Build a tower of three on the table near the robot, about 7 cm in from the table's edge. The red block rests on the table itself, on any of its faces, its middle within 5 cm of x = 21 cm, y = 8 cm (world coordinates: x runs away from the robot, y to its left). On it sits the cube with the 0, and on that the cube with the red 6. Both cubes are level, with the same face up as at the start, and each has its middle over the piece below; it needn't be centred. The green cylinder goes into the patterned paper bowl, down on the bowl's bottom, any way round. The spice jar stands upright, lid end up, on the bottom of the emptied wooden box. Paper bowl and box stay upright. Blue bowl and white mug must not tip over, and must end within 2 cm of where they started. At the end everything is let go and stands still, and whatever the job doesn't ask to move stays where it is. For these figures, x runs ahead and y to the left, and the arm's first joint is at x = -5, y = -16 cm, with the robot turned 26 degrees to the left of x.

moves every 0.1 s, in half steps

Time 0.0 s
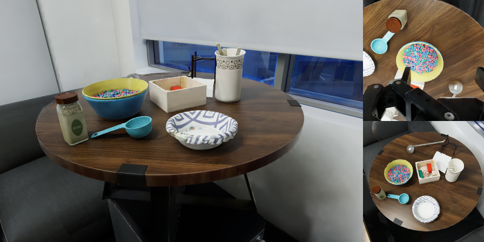C525 R415486390525596510432510572087e353439275

R527516516500510502460
R556530529501522504460
R598554552499544506460
R632570571500562510469
R650580584498580512479
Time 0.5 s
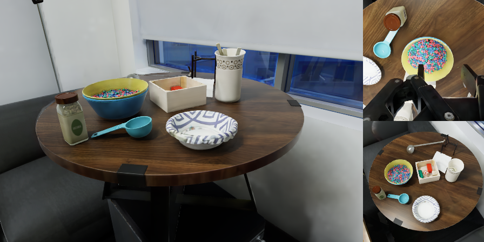C525 R428493395523597507448506585049e356434285

R658580593500592514489
R659576599503602516500
R657574601505608517500
R655572604509612517500
R656572606513616514500
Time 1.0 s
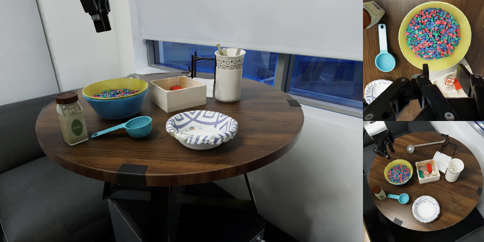C525 R456509409514599497512501599043e378426312

R653576604514616512500
R653580604516614511500
R647590599518608509500
R644598595517604507500
R632612585515594504500
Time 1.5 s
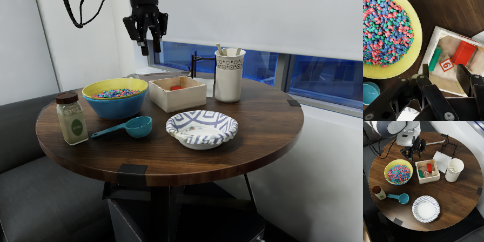C525 R482527424507600500573495568043e409431328

R622624575512584502500
R595620559510564500500
R571610547506546499500
R549584536504526497500
R537562528501514496500
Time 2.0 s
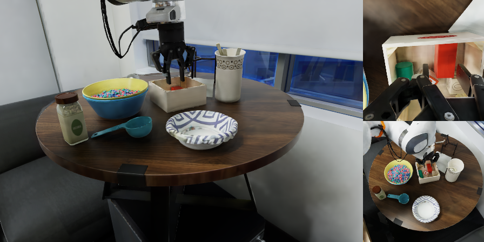C525 R496549431505600503591494541043e426441337

R528530520501508496500
R520510513501506496500
R518496509501504496500
R515492508499504496500
R513492506499504496500
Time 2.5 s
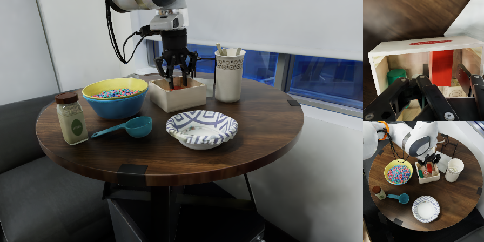C525 R497552433506600504592493539043e429444339

R511494504
R509498503
R504500501
hold
hold
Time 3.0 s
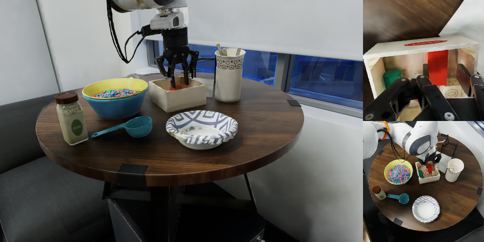C525 R499552433507600503592492538043e429444340

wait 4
R495504495500496500500
R491510493
R491510493
R491508493
R493506493
R493504495
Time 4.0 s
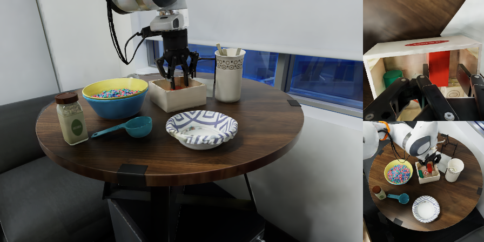C525 R498553433507600503592493538043e429444340

R495502495
R497500496
hold
R500496498
R499494496
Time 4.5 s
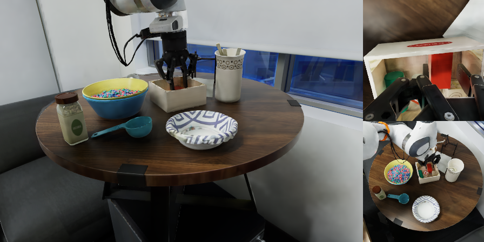C525 R498554433507600503592492539043e429444340

R499494496
R501496496
hold
hold
hold
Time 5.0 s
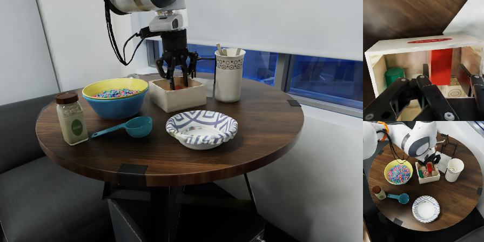C525 R498553432508600503592492539043e428444339

hold
R498500502
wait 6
R501504504500498500500
R501508506
R501516506
R503524506
R501528504
R500530502
R502524502
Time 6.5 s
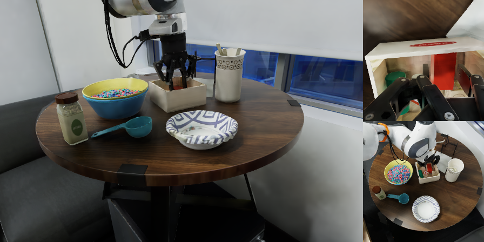C525 R497556433507600504591492540043e429444339

R504518501
R506512501
R506508501
R506508501
R506506501
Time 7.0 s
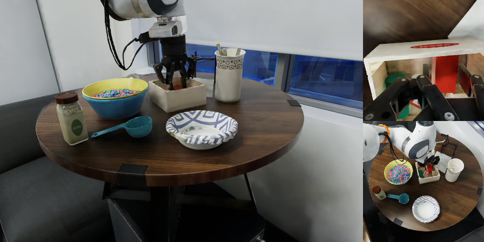C525 R497557433507600504591492540043e429445340

R506504501
R504502501
hold
R501498504
R501496504
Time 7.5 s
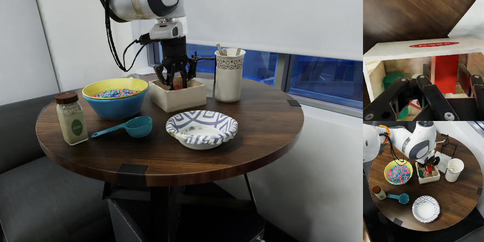C525 R497558432508600503591492541043e430445340

R501496504
hold
hold
hold
hold
hold
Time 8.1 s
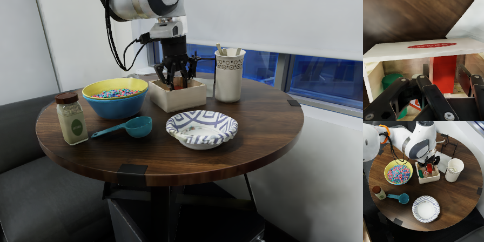C525 R498557433508600504591491541043e429445340

R498502498500500500460
R498500498500500500460
R500500498500500500460
R500500498500500500469
R500500498500500500469
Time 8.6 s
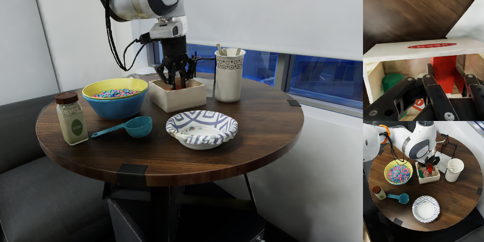C525 R498557433508600504591491541031e429445340

R500498498500500500469
R502470500
R506440501
R512390502
R512348502
R493324495499494504490
R471318487501488506490
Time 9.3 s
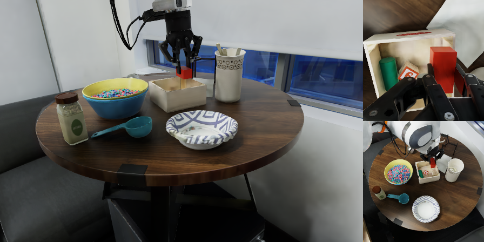C525 R502537433510599503591490539031e425441338

R420360461501474506490
R380404435501462506490
R347452410499450506490
R327480389497444505490
R323496376498438502490
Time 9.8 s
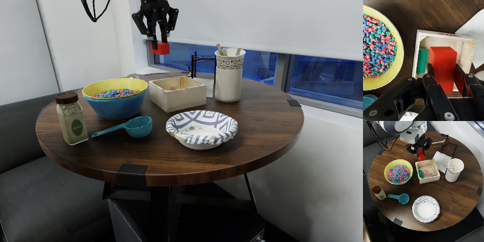C525 R482521426505600504579493560031e408431328

R324500373502434500490
R328502373504432497490
R331502374503432495490
R331502378505432493490
R334502382507434495490
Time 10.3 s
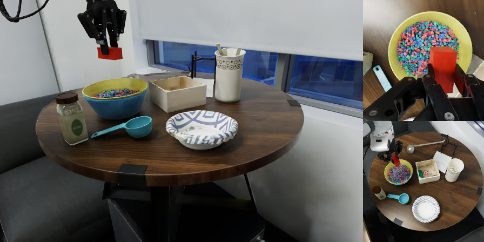C525 R451521408502600504548495587031e380425312

R338510383507438495490
R340518383508442497490
R361554396506450497490
R381588409506458499490
R426628435506472499490
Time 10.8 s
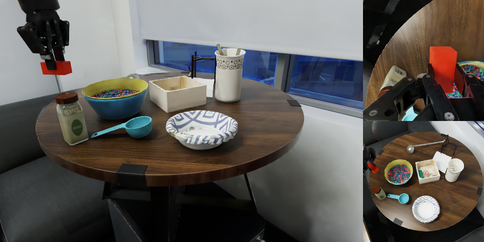C525 R424529392501600506519494598031e361430293

R467654461506484499490
R492648477504490499490
R500632490502494500490
R502598500502494502490
R501572504502494502490
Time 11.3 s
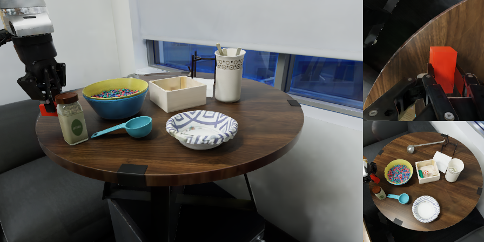C525 R421552387502600507515493599031e364429295

R501548506504496501490
R503534508
R503524504
R502520498
R501516496
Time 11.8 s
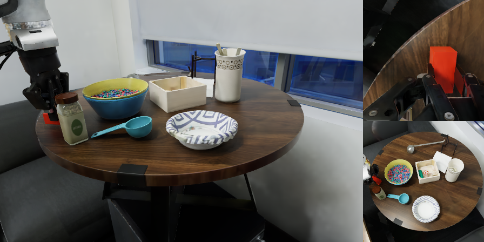C525 R421557388501600507515493599031e368427300

R501512496
R501508496
R502506498
R502506498
R503506495
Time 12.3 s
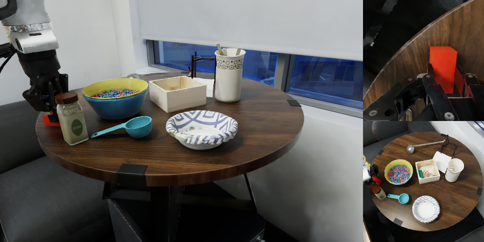C525 R421558388501600508514492599031e368427300

R505504495
R505500495
R504498497
hold
hold
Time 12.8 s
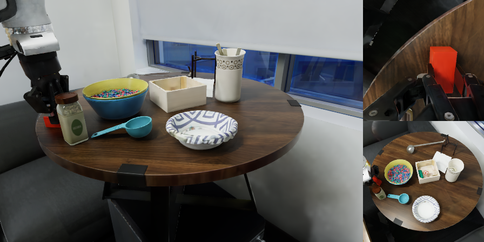C525 R421559388501600509514491599031e368427301

hold
R500496500500500500514
R500496500500500500511
R500498500500500500511
hold
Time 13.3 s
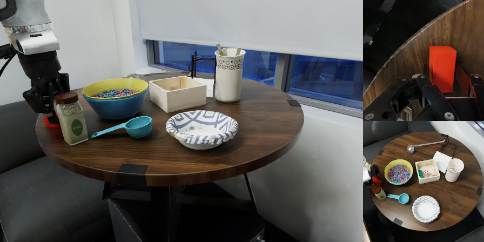C525 R422558388502600509513491599042e367427300

R498492498
R498484498
R498448498
R497414496
R517372507496496501500
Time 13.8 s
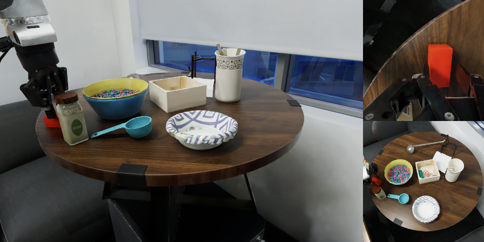C525 R421552388501600509513491599042e365428297

R539342516496490501500
R584356530494484499500
R621384542492480499500
R649432554488476500500
R665472565482474503500
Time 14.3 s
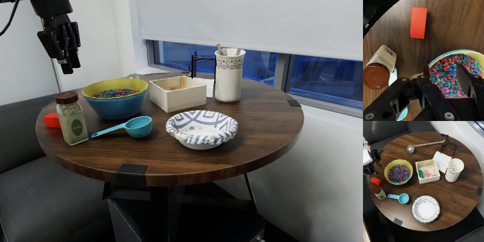C525 R437528394506599509502490600042e364429297

R675502574480470503500
R680516581481468505500
R683520585480468503500
R685520586482468503500
R685518586484468501500
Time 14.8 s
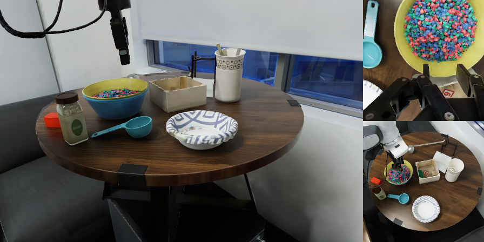C525 R467527407507600503481498598042e390426316

R687518586484468499500
R686530582484470499500
R684542580486474498500
R662570570486478498500
R642594559488482498500
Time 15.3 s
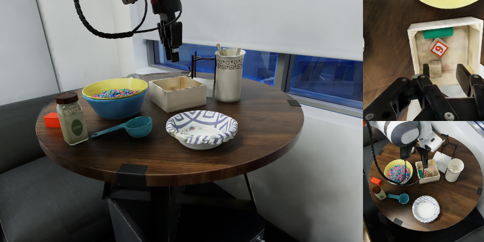C525 R496531420510600500464503593042e414433331

R598602540488488500500
R565600526490492500500
R541570515492496499500
R528542511493498497500
R523520506495498495500
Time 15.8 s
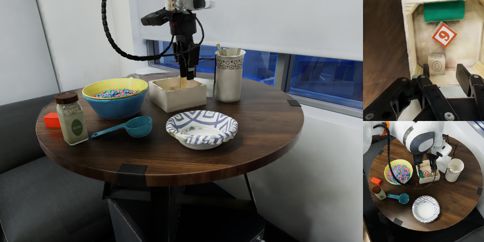C525 R504543424507600498461505592042e426441338

R521512505495498493500
R518514501495498495500
R518516499495500495500
R516518499495500497500
R512516502
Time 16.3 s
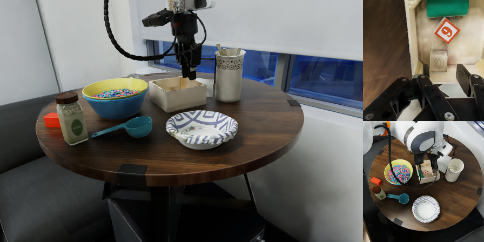C525 R506544424509600496459507591042e426442339

R509510503
R505504503
hold
hold
R498496498
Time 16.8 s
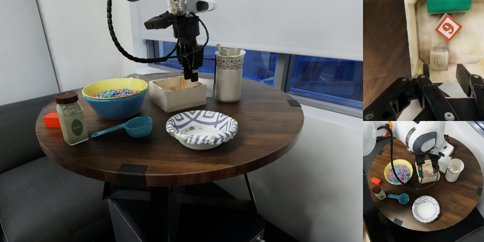C525 R507545425510599496459508591042e427443340

R496498499
R495500497
R495500497
R495500497
R495500497
R497500496
R497500496
R497500496
R497500496
R497500496
R497498496
R497498496
R497498496
R498498498
R500510498500498498500
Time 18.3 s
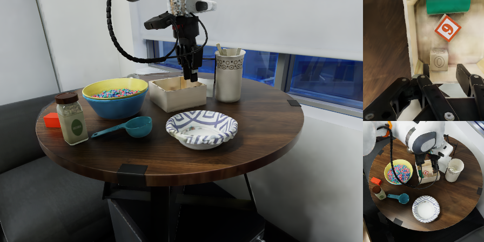C525 R507545424510599496460508591042e427443340

R502524500501496496500
R504538501501494496500
R505546503501492494500
R507550505501494496500
R510552509
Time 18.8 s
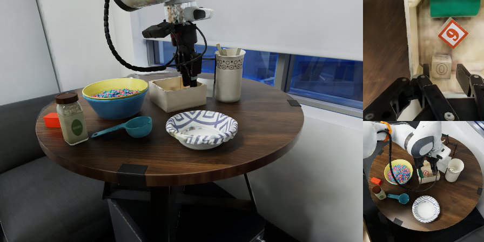C525 R506551423512599495457509590042e427443340

R512550508
R512546508
R510534509
R510522511
R508512511
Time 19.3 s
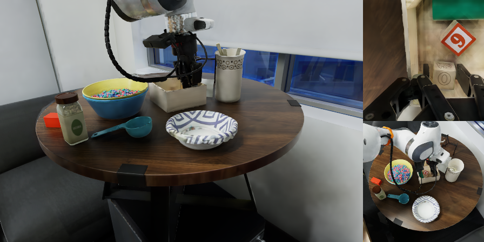C525 R507556423512599495456509590042e429445341

R508508513
R508508511
R510508511
R508508509
R507508507
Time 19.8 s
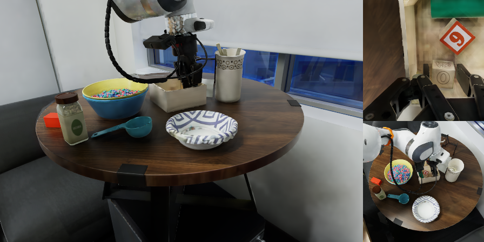C525 R507557424513599496457509590042e429445341

R505506507
R505502505
R505498505
R505496503
R502498502
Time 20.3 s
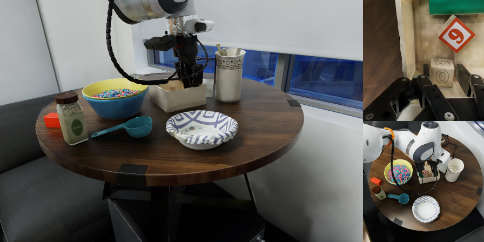C525 R508557425513599497457509590042e429446342

hold
hold
hold
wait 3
R500498498500500500460
R498498498500500500460
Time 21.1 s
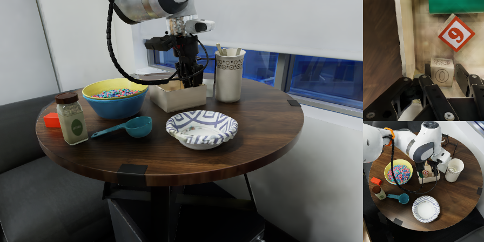C525 R508557425513599497457509590035e429446342

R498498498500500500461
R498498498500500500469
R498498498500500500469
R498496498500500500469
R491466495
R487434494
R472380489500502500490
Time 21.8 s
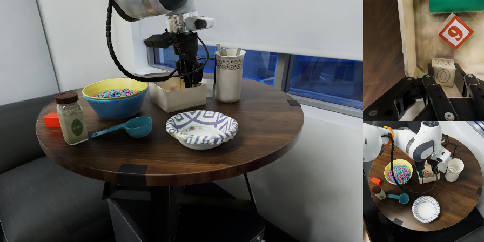C525 R508554424514599496457509590031e427444341

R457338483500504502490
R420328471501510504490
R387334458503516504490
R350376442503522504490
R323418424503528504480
